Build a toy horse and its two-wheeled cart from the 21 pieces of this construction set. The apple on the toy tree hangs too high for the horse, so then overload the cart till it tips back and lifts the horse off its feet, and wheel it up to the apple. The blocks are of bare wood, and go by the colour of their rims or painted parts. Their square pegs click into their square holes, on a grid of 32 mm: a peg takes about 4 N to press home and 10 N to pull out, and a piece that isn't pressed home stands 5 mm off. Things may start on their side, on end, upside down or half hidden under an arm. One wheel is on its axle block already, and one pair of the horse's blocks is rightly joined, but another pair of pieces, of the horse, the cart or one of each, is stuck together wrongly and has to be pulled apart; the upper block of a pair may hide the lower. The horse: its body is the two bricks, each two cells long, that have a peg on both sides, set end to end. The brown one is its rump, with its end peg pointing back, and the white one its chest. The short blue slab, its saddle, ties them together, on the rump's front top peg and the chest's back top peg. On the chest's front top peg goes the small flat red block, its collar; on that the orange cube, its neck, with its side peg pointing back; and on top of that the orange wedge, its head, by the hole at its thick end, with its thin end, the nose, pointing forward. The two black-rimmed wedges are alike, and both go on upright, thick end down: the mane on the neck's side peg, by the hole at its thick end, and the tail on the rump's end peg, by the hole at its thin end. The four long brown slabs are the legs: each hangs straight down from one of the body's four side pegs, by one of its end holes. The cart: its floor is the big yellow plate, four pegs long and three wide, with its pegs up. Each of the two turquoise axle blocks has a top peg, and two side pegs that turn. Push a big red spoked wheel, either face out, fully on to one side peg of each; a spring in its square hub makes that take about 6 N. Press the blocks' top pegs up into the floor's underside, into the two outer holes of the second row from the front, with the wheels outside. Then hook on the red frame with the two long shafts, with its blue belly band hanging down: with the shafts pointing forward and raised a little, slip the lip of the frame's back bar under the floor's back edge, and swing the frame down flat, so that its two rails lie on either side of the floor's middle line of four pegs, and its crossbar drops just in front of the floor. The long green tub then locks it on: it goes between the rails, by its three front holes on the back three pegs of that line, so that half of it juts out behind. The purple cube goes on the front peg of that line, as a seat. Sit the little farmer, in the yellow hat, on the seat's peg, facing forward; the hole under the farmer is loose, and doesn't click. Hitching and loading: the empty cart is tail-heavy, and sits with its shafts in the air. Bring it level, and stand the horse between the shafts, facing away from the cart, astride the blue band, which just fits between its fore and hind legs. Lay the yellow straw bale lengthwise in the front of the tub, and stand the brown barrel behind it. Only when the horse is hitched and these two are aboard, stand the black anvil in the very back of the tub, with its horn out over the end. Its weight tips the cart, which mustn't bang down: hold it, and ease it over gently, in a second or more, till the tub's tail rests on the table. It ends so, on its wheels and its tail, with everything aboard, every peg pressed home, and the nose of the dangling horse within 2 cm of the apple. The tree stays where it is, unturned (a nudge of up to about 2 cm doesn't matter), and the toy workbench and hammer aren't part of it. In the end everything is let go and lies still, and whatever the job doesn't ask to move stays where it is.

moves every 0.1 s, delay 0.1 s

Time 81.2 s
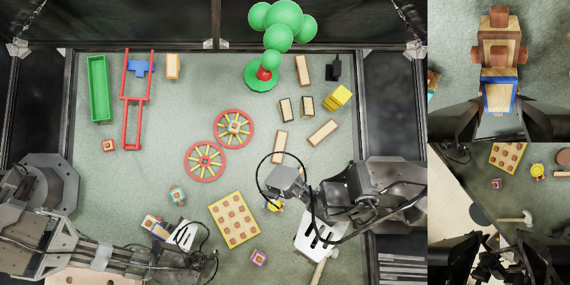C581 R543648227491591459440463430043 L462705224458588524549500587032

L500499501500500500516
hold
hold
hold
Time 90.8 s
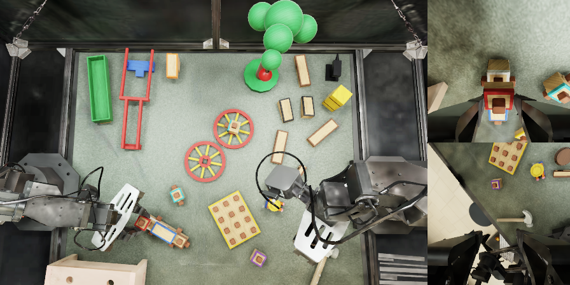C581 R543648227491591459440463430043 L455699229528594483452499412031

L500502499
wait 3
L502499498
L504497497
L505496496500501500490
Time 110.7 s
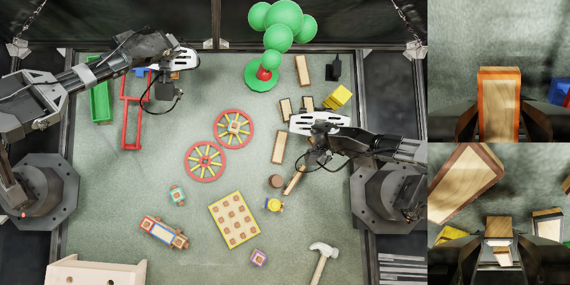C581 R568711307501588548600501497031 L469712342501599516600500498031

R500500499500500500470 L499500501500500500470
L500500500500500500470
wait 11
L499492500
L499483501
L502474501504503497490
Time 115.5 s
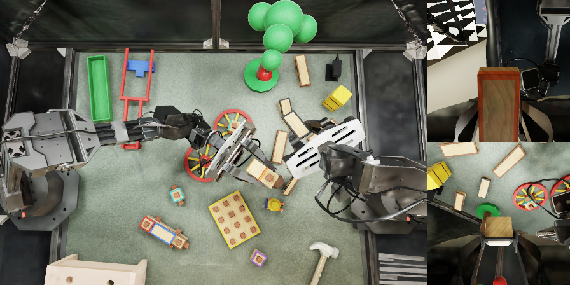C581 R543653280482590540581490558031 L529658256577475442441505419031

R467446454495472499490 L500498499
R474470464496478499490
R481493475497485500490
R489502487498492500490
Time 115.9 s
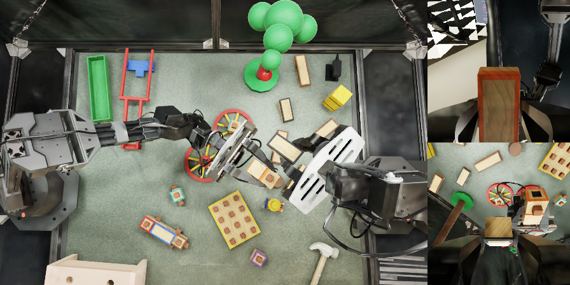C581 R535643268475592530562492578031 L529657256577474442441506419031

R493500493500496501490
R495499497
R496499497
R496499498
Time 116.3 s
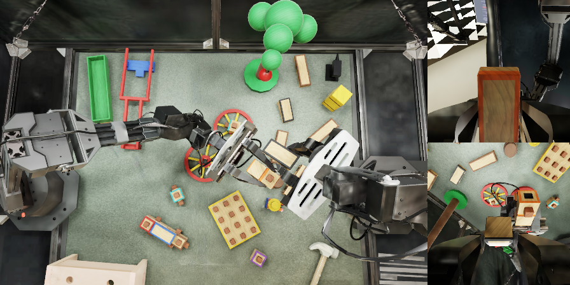C581 R534643267473592529560493579031 L529657256577474442441506419031

R496499498
R497500498
R497499498
R498498499
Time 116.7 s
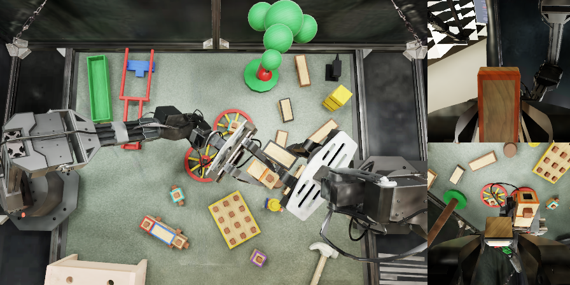C581 R533643266473592529560492580031 L529657256577474442441506419031

R498497500
R499497500
hold
hold
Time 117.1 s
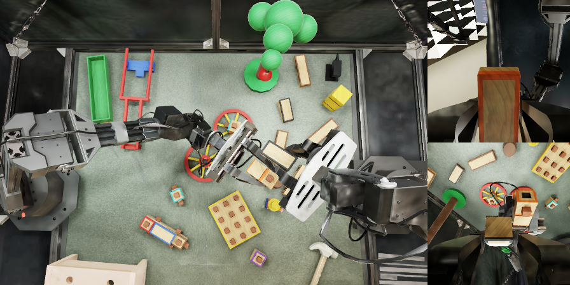C581 R533643266473592529559493580031 L529657256577474442441506419031

hold
R494502493
R489503487
R489504486
R491503488
R492502491499501500490
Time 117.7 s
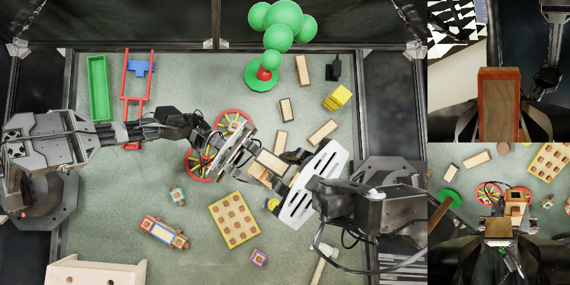C581 R529644262473592529559492581031 L529657256577474442441506419031

R492503491
R494502492
R495501492
R496501494
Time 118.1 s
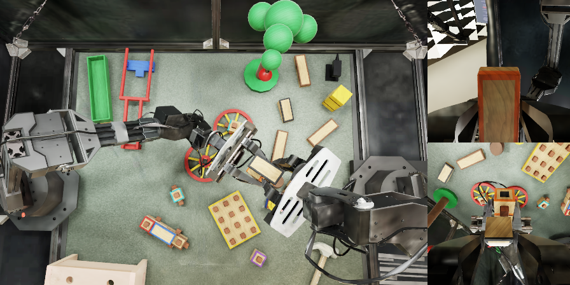C581 R526644259473592528559493581031 L529657256577474442441506419031

R497503496
R500506498
R501504500
R502504501
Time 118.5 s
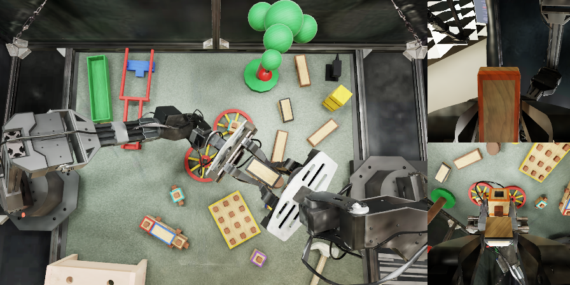C581 R525645258472592528559493581031 L529657256577474442441506419031

R502504501
R502504500
R503504500
R503504501
R502504501
hold
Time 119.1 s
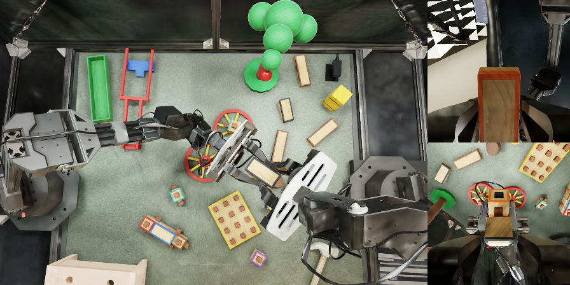C581 R525646258473592528559493580031 L529657256577474442441506419031

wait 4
R501498500
R501497500
R501498500
R501500500
R501502500
R501503500
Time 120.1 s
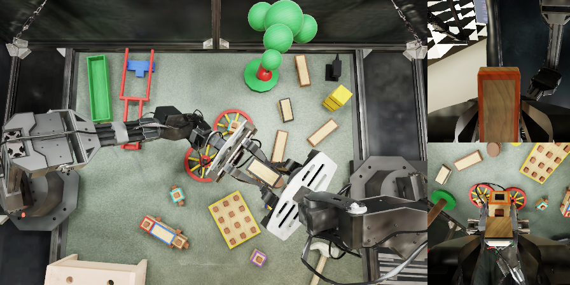C581 R526646258473592528559493580031 L529657256577474442441506419031

hold
hold
R500498500
R501498500
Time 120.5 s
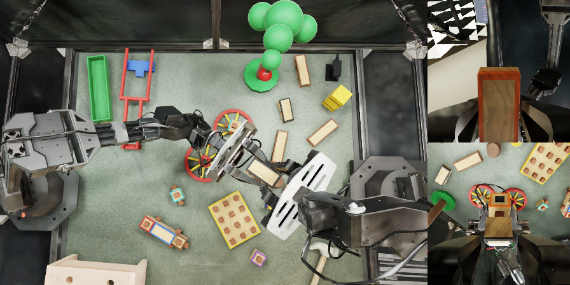C581 R526647258473592528559493580031 L529657256577474442441506419031

hold
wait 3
R499497500
R499494500
R498494499
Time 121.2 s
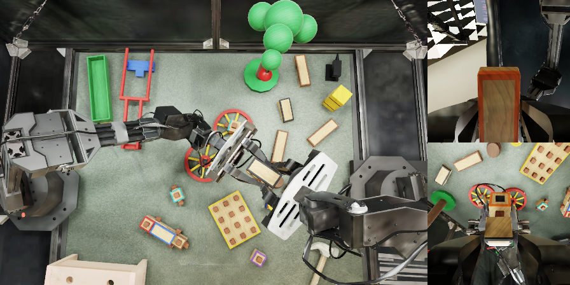C581 R526647258474592528560493580031 L529657256577474442441506419031

R497495499
R497499499
R498501499
R498502499
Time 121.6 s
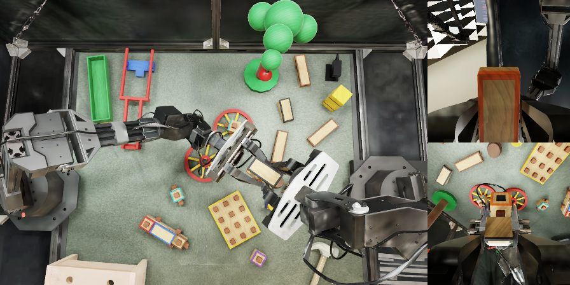C581 R526646258473592528560493580031 L529657256577474442441506419031

R499502499
R499503499
R500502499
hold
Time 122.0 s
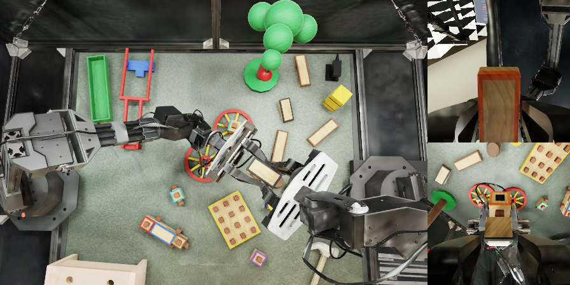C581 R526646258473592528559493580031 L529657256577474442441506419031

R500502499
R499502499
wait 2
R499498499
R498496499
R499498499
R498499500
R498501500
R499502500
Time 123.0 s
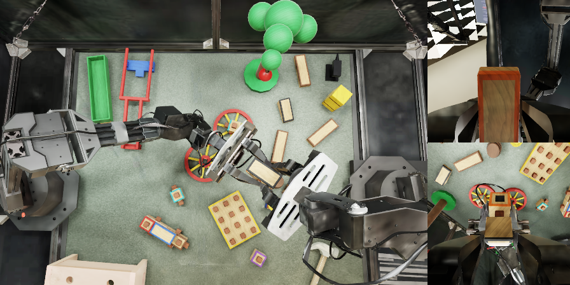C581 R526646258473592528559493580031 L529657256577474442441506419031

R500502500
hold
hold
hold
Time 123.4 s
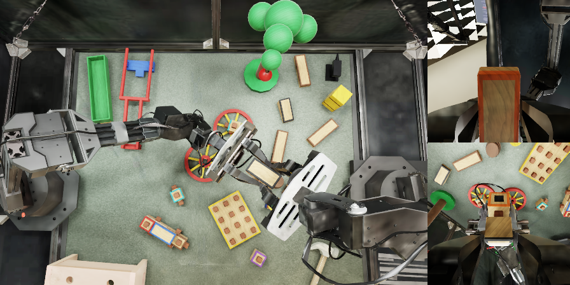C581 R526647258473592528559493580031 L529657256577474442441506419031

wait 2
R500502500
R500502500
R500504501
R500504500
R500504500
R501504501
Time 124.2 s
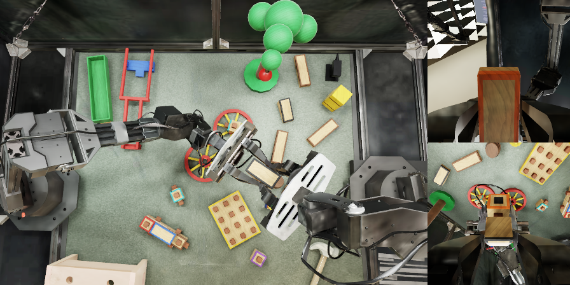C581 R526648258473592528559493580031 L529657256577474442441506419031

R501504501
R501505501
R502507500500501498490
R502508500
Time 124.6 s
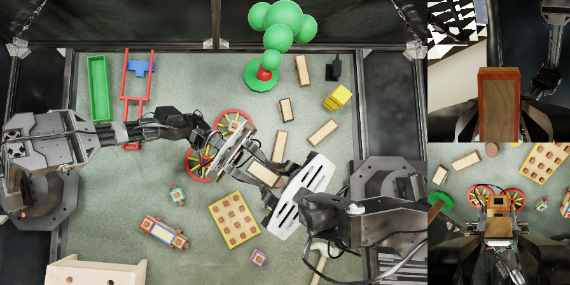C581 R526649258472592528559494580031 L529658256577475442441505419031

R503510500500501497490 L501498500
R504513500500501496490 L500498501
R504514501499501496490 L501498501
R503513500499501497490
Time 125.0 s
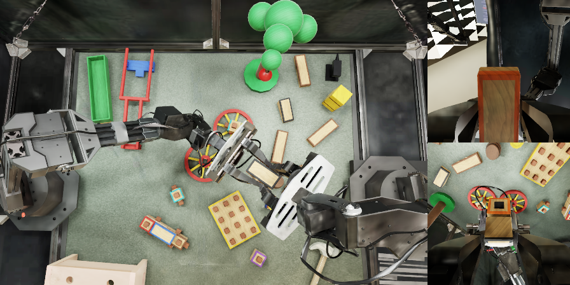C581 R526651258473592528560493580031 L529658256577474442441505419031

R504513500499501496490
R504514499499501496490
R505516500499501495490
R506518499499501494490
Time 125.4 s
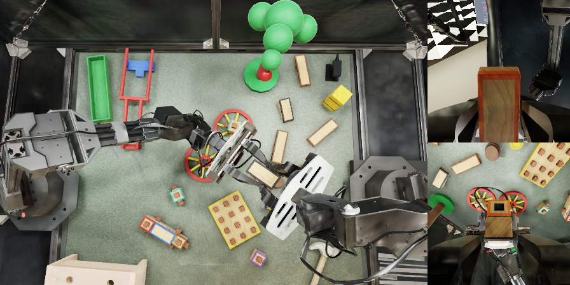C581 R526652257473592528560493580031 L529658256577475442441506420031

R507519499499501494490 L500498501
R500500500500500500490 L500496501
R500500500 L500495501
L500496500
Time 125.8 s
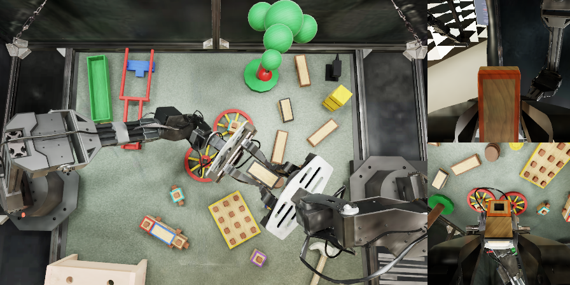C581 R527652257473592528560493580031 L529659256577475442441505419031

R501503499 L500496501
R502506499500502498490 L500497501
R503509499500503497490 L500496501
R502510499501502499490 L500497500
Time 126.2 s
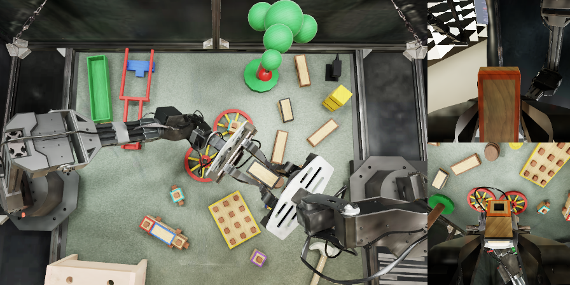C581 R527652257473592528561493579031 L529658256577475442441505420031

R503510499502501500490 L500497501
R503510500503500499490
R503510500503498497490 L500497502
R502509500501497494490 L500498501
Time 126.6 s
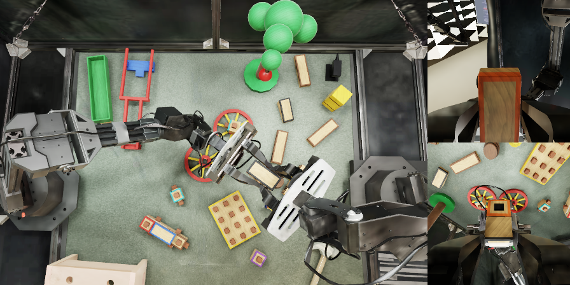C581 R527652257471591531561493579031 L529658256577475441441505420031

R502510499499495491490
R502511500497497490490 L500498501
R502511499495498491490 L500498501
R502511499496501493490 L500498499
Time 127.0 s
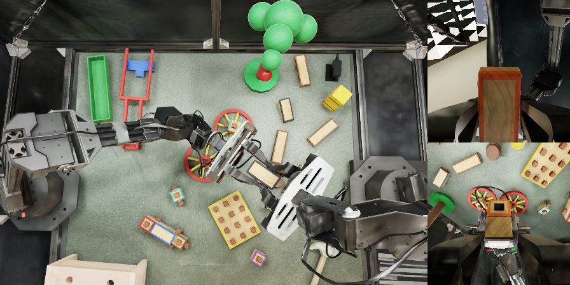C581 R527652257474592528559492581031 L529658256577475442441506419031

R503511499496504495490
R503511499496504498490
R503511500496504500490
R503509499497500502490 L499498501
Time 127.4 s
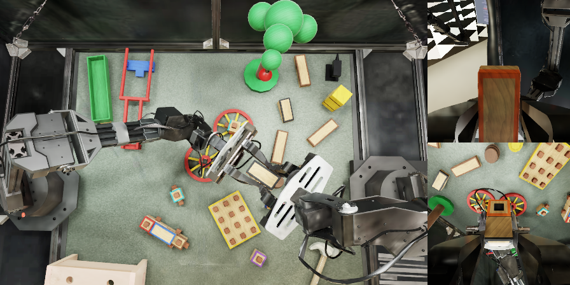C581 R527652257474593526560494580031 L529658255577475441440505420031

R503509499499498503490 L500499502
R503509499501499498490
R502509500502501494490 L500499501
R501509499502501494490 L500499501
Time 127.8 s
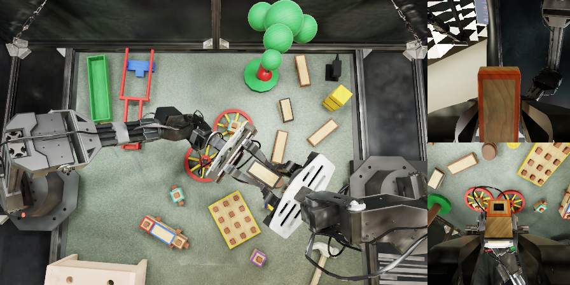C581 R527652257471592527560496580031 L529658256577475442441505419031

R502510498501501494490
R502510499500500495490
R502510498499500496490
R502510499499500496490
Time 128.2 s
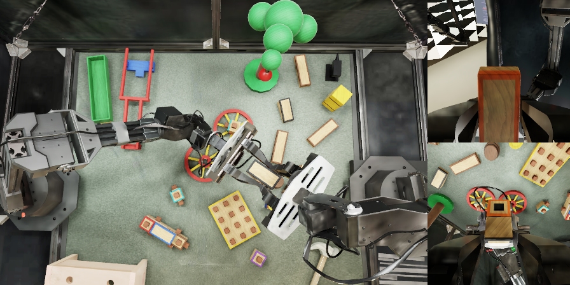C581 R527652257472592528560494580031 L529658256577475442441505419031

R502511499499500496490
R502511499499501496490
R502510499499501496490
R502510499499501496490
R502510499499500496490
R502508499500500496490
R501505499500500496490
R501502499500500497490
R500501499
hold
R500502499 L499502500
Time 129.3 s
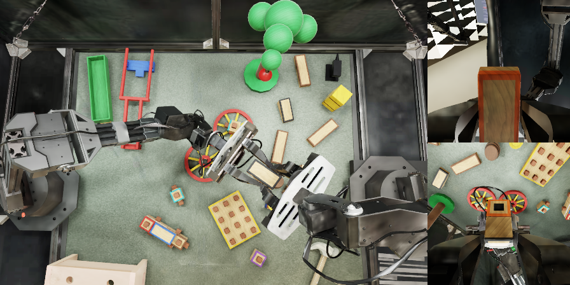C581 R527651258472592528560494580031 L529657256577474442441506420031

R500501499 L499502499
R500501499 L500503500
R500501499 L500503500
R500501499 L500505499
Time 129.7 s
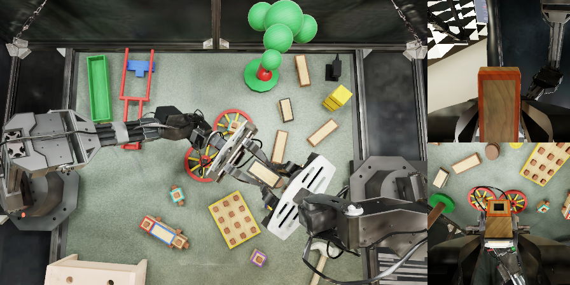C581 R527650258473592528560493580031 L529657256577474442441506420031

R499500499 L500504499
R499500499 L500504500
R499499499 L500504499
R499498499499500500490 L500505499
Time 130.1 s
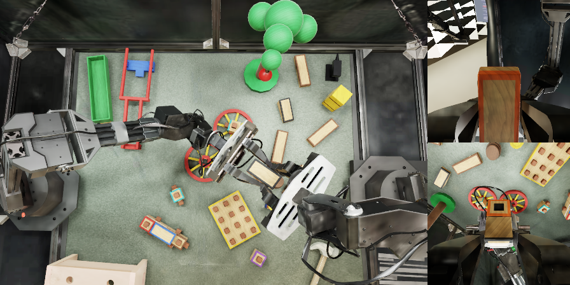C581 R527650258474592529560493580031 L529656256577473442441506419031

R498498499 L500505499
R498498499 L500504499
R498496499 L500505500
R498496499 L500504499
R498495499 L500504499
R497494500 L500505499
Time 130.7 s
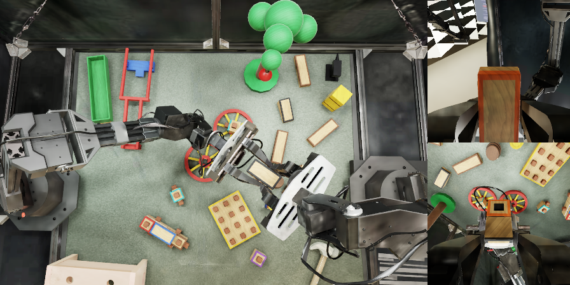C581 R527650257474592528560493580031 L529656256577473442441506419031

R498495500 L500504500
R498495500 L500505500
R498495500 L500505500
R498496500 L500505500
R498495500 L500503500
R498496500 L500505500
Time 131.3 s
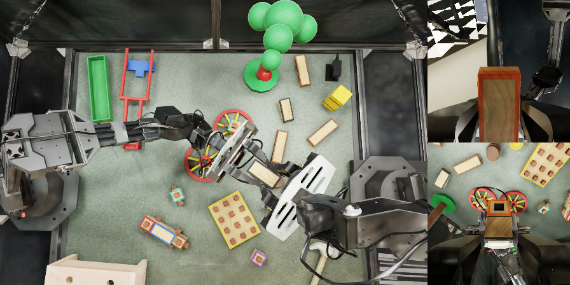C581 R527650257475593528560492580031 L529656256577473442441506420031

R498496500 L500504500
R499497500 L499505500
R499498500 L500505500
R499498500501499501524 L500505500
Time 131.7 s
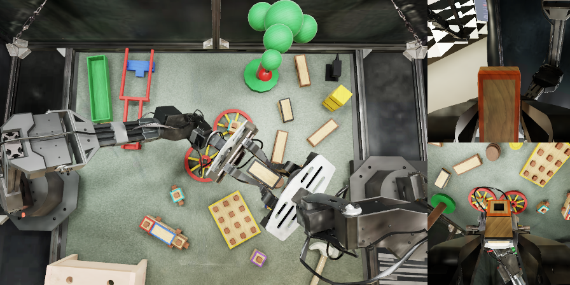C581 R526649257475593528560493580031 L529655256576473442441507420031

R499498500501499501524 L500505500
R499498500500500501520 L501504500
hold
R501502500
